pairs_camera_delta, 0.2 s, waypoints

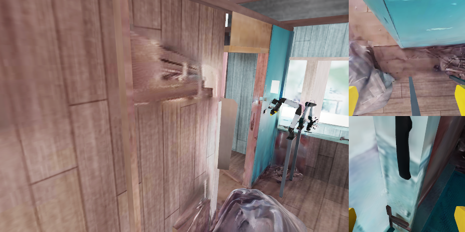R 2220 196 3388, 16 59 79, -49 74 -46, 92. L 1386 -26 2888, -30 78 54, 69 -22 69, 93. Camera 2060, 0 -96 -28

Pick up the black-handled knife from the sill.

R: position x=+1 y=+1 z=+2 rotation rx=+1.0 ry=-0.5 rz=+0.0 grip=+1 | L: position x=+0 y=+0 z=+0
